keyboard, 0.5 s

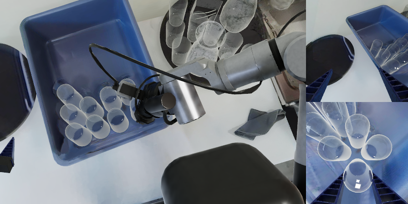R -44 893 229, -44 89 14, 32 1 95, 52. L -406 745 107, 8 58 81, 99 2 -11, 103. Camera 1013, 0 97 26, 100 0 0

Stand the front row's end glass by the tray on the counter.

R> d24 r103 s1 x9
